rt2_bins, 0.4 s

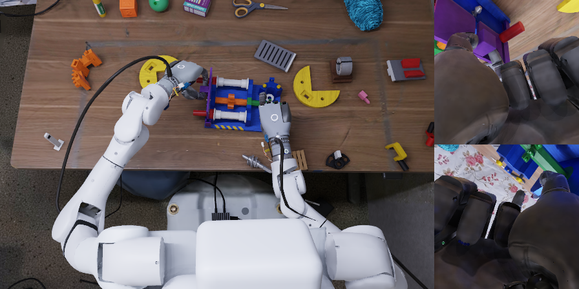R 478 -108 93, 65 -10 -76, -74 13 -66, 31, tips -58 -148 230, -56 -187 230, -25 -142 130, -7 -151 124, 12 -154 121. L 520 82 123, -2 -26 -97, 99 -11 1, 19, tips -51 151 225, -52 179 226, -20 146 129, -1 148 123, 18 153 118. Camera -14 54 1279, 29 -1 -96, -2 -100 0

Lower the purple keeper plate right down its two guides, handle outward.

0 128 128 128 128 128 128 166 128 128 128 128 128 128 128 128 128 128 128 128 128 128 128 128 128 125 128 128 128 255 128 128 128 128 128 128 128 128 128 128 128 128 128 128 128
